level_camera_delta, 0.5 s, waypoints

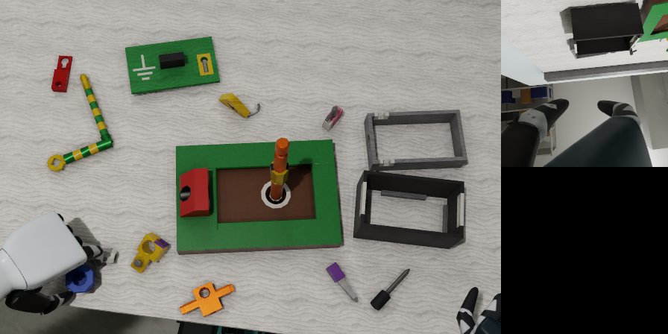R 278 782 119, 4 49 87, -99 -11 11, 32, tips -6 66 201, 0 114 198, -12 80 139, -35 88 135, -57 99 133. L -243 972 173, 20 97 -17, 67 -1 74, 49, tips -17 71 179, -7 172 173, 5 111 123, 28 117 119, 51 127 115. Camera 1006, 0 94 33, 100 0 0

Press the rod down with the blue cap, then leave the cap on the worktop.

R500500500500500500506t500500500i500499500 L500510498499500501506t500500500i500500500
